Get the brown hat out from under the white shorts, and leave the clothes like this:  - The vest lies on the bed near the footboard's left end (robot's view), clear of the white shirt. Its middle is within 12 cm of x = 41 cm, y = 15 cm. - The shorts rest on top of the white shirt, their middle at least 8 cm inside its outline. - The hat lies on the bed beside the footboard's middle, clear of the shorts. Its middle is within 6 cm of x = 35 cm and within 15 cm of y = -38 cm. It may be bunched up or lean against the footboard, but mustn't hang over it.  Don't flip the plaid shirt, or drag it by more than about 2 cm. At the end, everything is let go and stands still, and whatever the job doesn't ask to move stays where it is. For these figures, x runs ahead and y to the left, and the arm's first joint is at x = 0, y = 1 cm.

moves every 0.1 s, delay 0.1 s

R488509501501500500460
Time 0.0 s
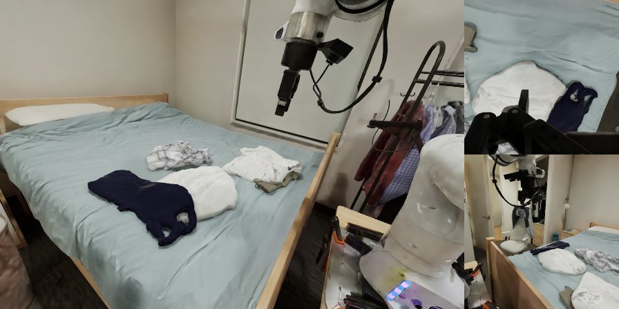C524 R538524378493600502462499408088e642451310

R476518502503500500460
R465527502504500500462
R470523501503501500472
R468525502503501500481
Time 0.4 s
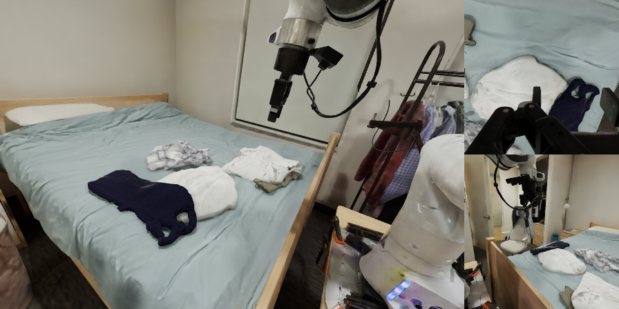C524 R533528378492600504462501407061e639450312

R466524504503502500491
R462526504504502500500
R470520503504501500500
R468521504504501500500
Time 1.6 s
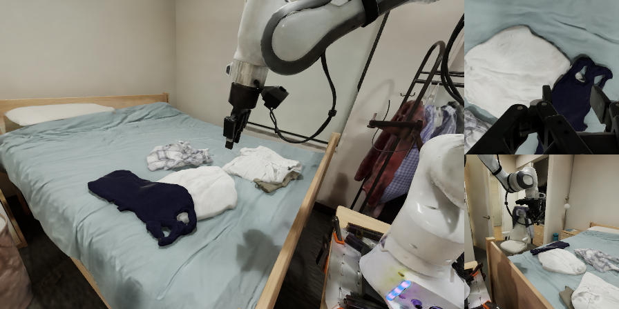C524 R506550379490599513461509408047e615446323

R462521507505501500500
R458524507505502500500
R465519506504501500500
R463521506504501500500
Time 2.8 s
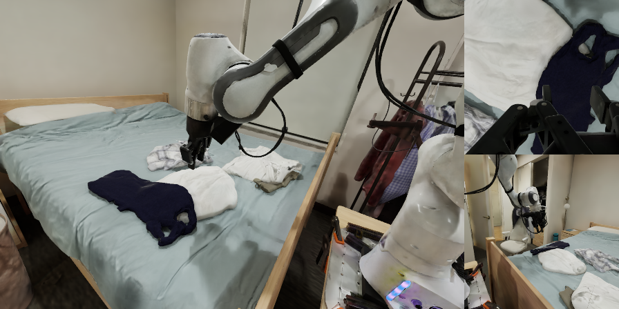C524 R479571382490597523460518410047e587453338

R460523507505501501500
R456525509505501501500
R463520508504501501500
R461522508504501501500
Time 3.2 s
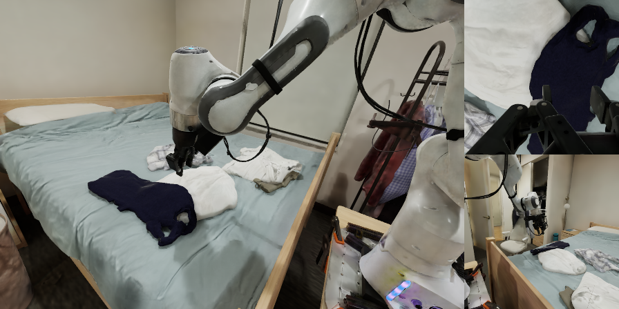C524 R470577382490596526460520411047e578459341

R459523510505502501500
R455526510506502501500
R463521509505501501500
R462523508505501501500
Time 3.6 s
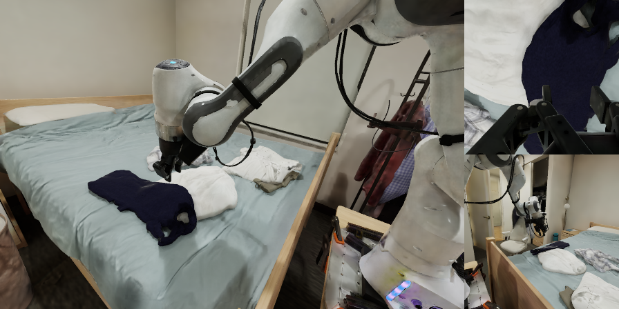C524 R460584382489595529459522411047e569465343

R460523510506501501500
R456525510507501501500
R464520509506501501500
R465524511505502500500
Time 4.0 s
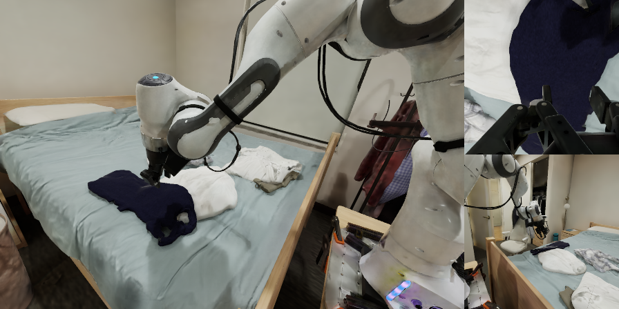C524 R451592383488594532459525412047e561473344

R466528514505502500500
R465530516506502500500
R471525514506502499500
R478524514505501499500
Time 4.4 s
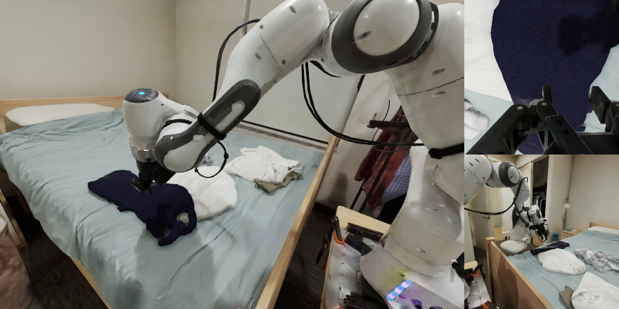C524 R443600385488593534459526413047e554482345

R484521515504501499500
R489518516504502499500
R491515516503501500500
R491512513503501500500
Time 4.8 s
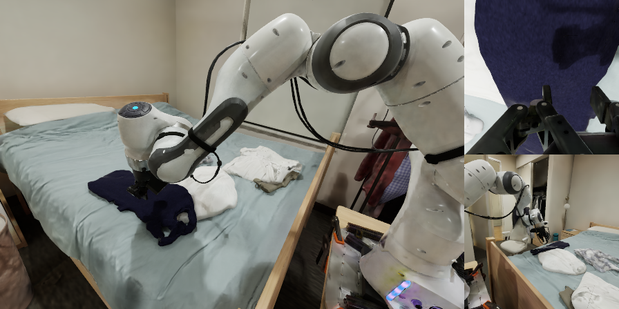C524 R440607387488593535458527413047e549490346

R492510511503501500500
R492508510
R492507510
R492507510
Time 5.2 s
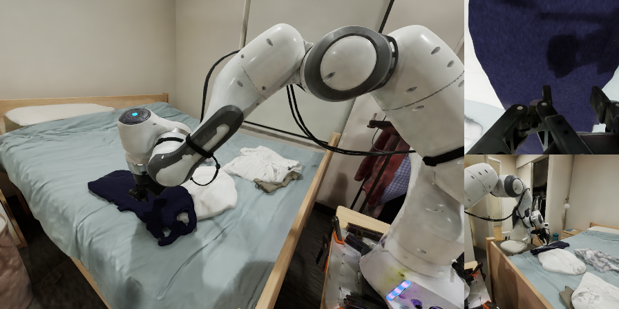C524 R439611389489593535458528414047e548493346

R492507510
R493505509
R494503508
R494500507
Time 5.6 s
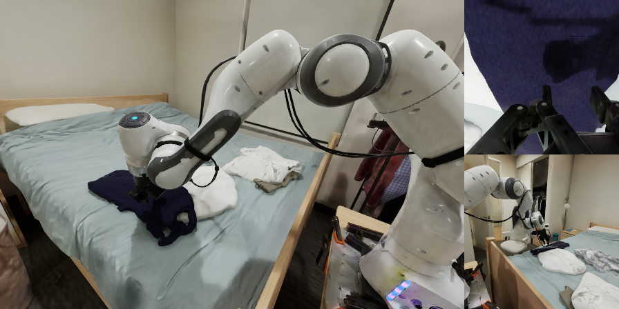C524 R438613390489593536458528414047e547495347

R494498506
R495498506
R495498506
R496499505
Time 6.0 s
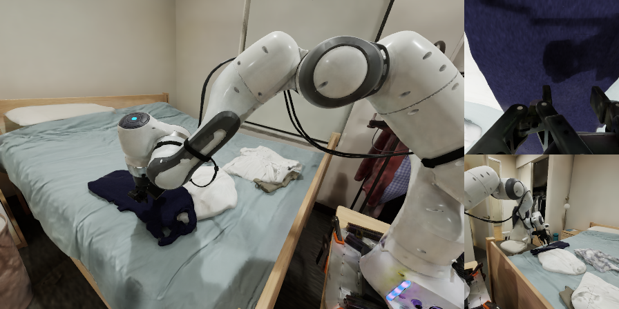C524 R438613390489593536458529414047e546496347

R497500503
hold
hold
hold
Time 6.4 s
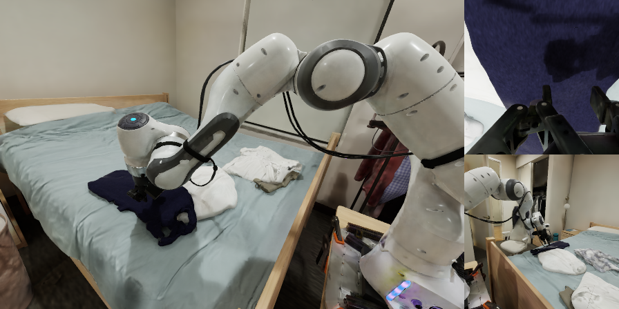C524 R437613391488592537458529414047e546497347

hold
R502499500
R502499500
R502499500
R502499500
R502499500
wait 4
R500502500
R499504501
R498507502
R498509503
R497512503
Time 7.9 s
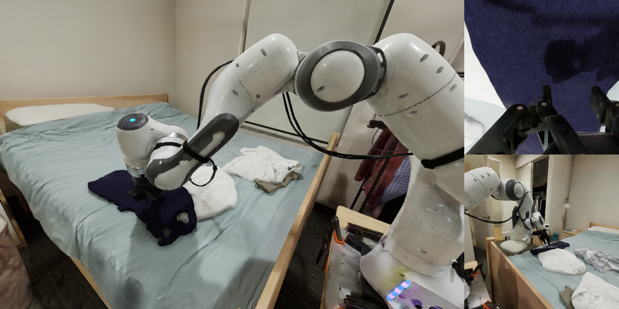C524 R437614392489592538458530415047e546497347

R495513504
R494514504
R494514504
R494514504
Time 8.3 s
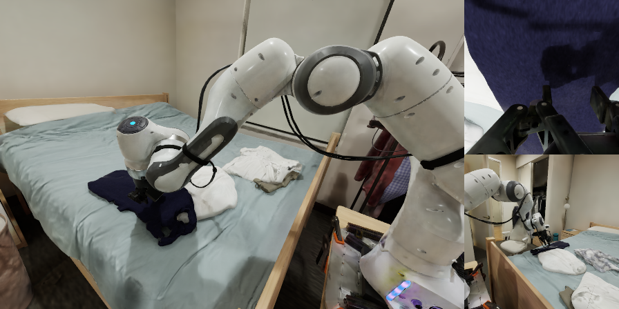C524 R437616392490592538457530415047e545499347

R494514505
R493514505
R493513505
R493514506
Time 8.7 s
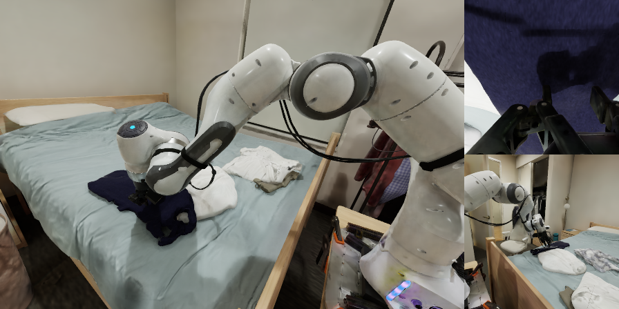C524 R437619393490592538457530415047e544501347

R494514506
R494516507
R496517507
R500500500500500500500
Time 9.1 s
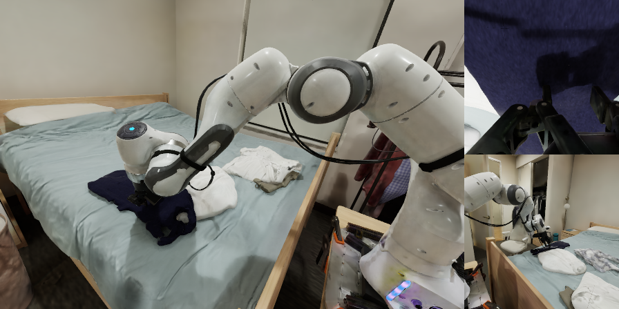C524 R436620393489592538457530415047e544503348

R500500500
hold
hold
R501503501
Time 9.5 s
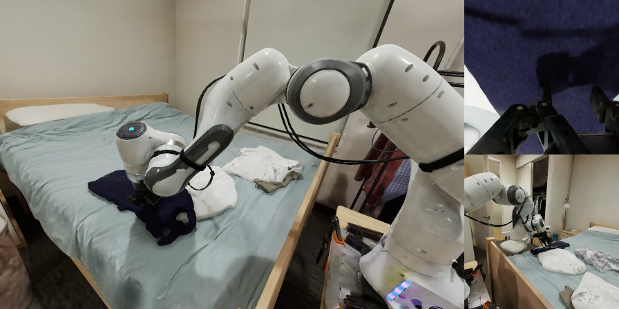C524 R435619393489592538457530415047e544503348

R501504502
R500504502500500500460
R500504502500500500460
R501505502500500500460
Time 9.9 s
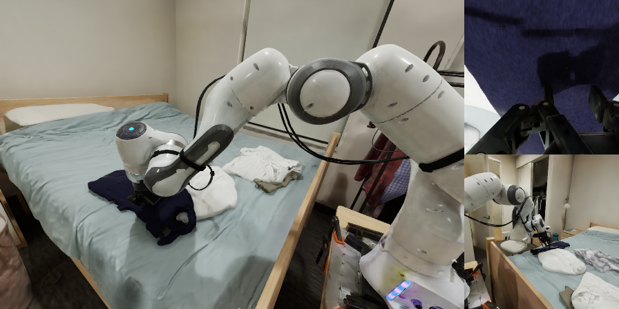C524 R435619393489592538457531415039e544503348

R502505503500500500467
R502506503500500500476
R502506501499500500486
R501506499499500500488
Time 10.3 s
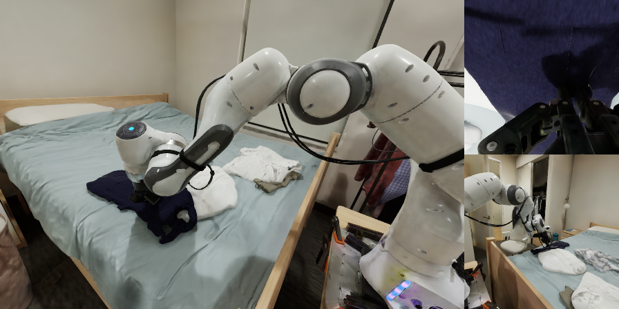C524 R435619394489591539457531415013e544503347

R500505499499500500488
R500505498499500500488
R500505498
R500505498
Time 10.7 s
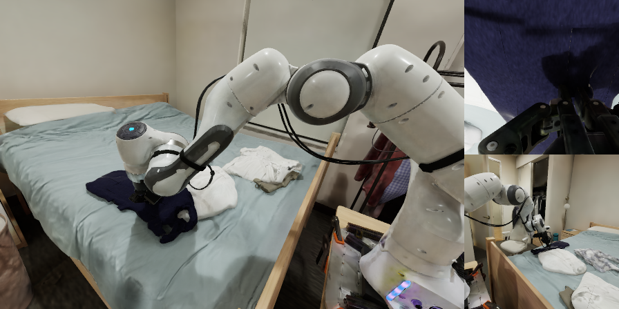C524 R435619394489591539457531415012e544503347

R500505498
R500505498
R502485497
R503465496
R505445495
R508429494
R512420491498499499490
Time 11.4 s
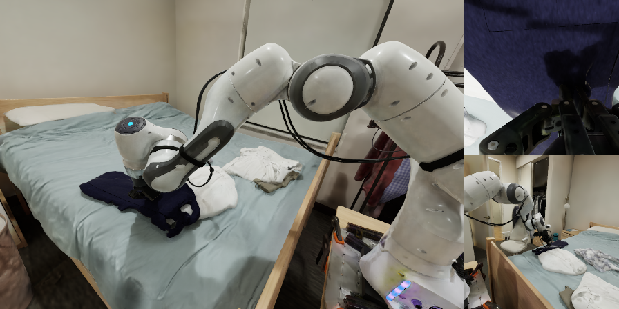C524 R434613395489591540456531416010e545500347

R516418488497499498491
R516440487497498498491
R515462487497498498491
R513482488497498498491
